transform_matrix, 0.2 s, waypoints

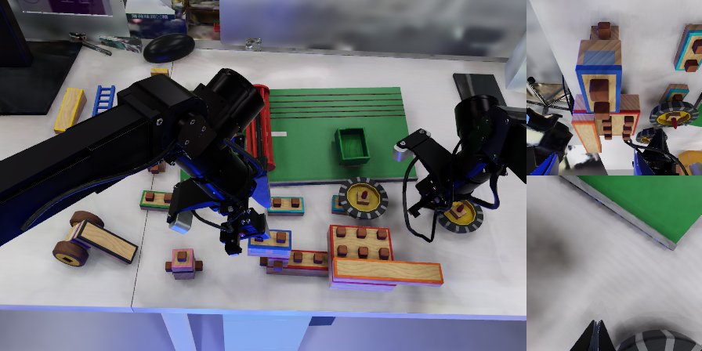R 429 -281 32, 16 13 -98, 65 -76 0, 0. L 301 -2 155, 1 -50 -87, 100 3 -1, 46. Camera -10 8 700, 57 0 -82, 7 -100 5
right matrix: 0.748 0.645 0.156 0.429 0.632 -0.764 0.133 -0.281 0.204 -0.001 -0.979 0.032; gripper: 0.000
left matrix: -0.034 0.999 0.009 0.301 0.865 0.034 -0.500 -0.002 -0.500 -0.009 -0.866 0.155; gripper: 0.046

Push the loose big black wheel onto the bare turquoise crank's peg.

right matrix: 0.747 0.647 0.155 0.429 0.634 -0.763 0.129 -0.282 0.202 0.002 -0.979 0.036
left matrix: -0.034 0.999 0.009 0.301 0.865 0.034 -0.500 -0.003 -0.500 -0.009 -0.866 0.155
